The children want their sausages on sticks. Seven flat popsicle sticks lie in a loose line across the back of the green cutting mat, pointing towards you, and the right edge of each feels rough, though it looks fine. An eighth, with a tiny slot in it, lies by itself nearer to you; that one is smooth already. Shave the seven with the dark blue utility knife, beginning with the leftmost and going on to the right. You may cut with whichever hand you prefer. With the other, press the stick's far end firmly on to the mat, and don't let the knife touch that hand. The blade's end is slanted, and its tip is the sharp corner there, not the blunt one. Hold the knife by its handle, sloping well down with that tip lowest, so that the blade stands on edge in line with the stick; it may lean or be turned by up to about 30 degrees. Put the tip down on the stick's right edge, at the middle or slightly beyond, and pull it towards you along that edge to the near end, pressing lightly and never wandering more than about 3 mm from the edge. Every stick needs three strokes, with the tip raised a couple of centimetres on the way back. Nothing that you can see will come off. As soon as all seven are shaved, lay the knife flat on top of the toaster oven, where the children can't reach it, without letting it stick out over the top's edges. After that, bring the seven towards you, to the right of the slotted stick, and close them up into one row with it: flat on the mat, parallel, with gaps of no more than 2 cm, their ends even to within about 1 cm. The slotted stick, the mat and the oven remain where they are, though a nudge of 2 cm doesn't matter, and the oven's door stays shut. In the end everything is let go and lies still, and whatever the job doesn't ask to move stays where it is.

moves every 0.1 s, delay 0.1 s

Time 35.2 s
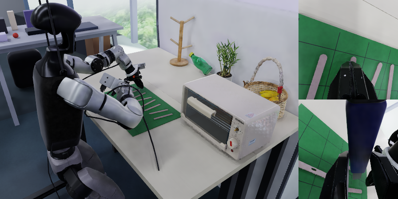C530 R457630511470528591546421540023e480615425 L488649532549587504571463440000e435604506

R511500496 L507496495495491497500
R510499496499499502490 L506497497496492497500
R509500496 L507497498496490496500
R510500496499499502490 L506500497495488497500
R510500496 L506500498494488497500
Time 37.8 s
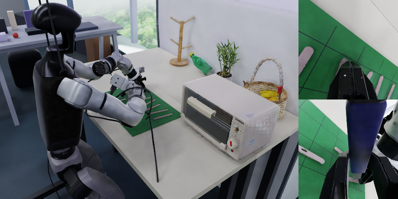C530 R467632512467529590547422542023e481613425 L492652529552585505580453462000e437609501

R501507503 L494508500500500504500
R501506502 L495507500500500503500
R500504501 L493509498500500504500
R498502500 L492510498500500504500
R498502500 L492511497499500505500
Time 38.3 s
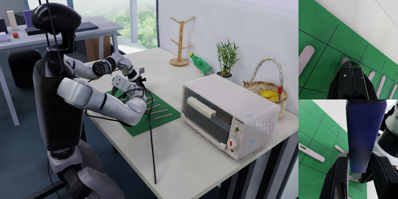C530 R468634512467528590548423542023e481613426 L491653529552586505580454462000e437609501

R497501500 L492511497499500505500
R497501500 L492511497499500504500
R498501500 L492510497499500504500
L492510497499500504500
L492511497499500504500
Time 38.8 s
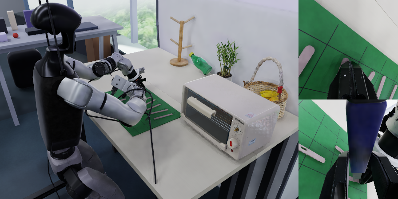C530 R468634512467528590548423542023e481613426 L491653529552585505580454462000e437609501

L492510498499500504500
L493510498499501504500
L493510498499500504500
L493509498499500504500
L493509498500500504500
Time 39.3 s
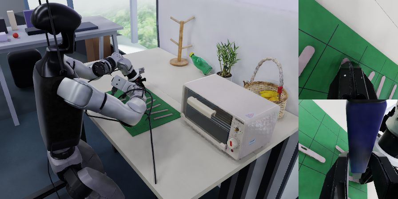C530 R468634512467528590548423542023e481613426 L491653529552585505580453462000e437609501

L493510498499500504500
L493509498499500504500
L493510497499501504500
L493509498500500504500
L493509498500500504500
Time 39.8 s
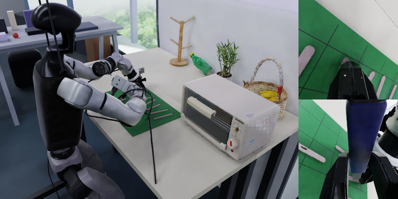C530 R468634512467528590548423542023e481613426 L491653529552585505580453462000e437609501

L493509498500500504500
L493509498499500504500
L493509498499500504500
R500503501 L493510498499500504500
R501506502 L493509498499500504500
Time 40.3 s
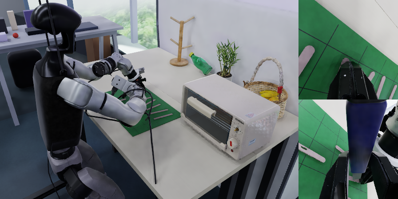C530 R468634512467528590548423542023e481613426 L491653529552585505580453462000e437610501

R501508500 L493509498499500504500
R501508498 L493509498499500504500
R497506496 L493509498499501504500
R496504495 L493509498499501504500
R490504491 L493509498500501504500
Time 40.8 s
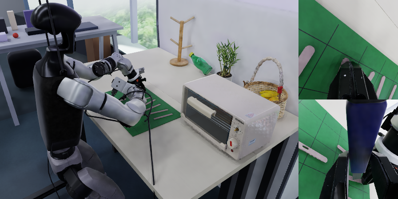C530 R467636513467527590548422541023e480614426 L491653529552585505580453462000e437610501

R487503487 L493509498500500505500
R483503484 L493509498500500505500
R481503482 L493509498500500504500
R480503483 L493509498500500504500
R479502483 L493509498500500504500
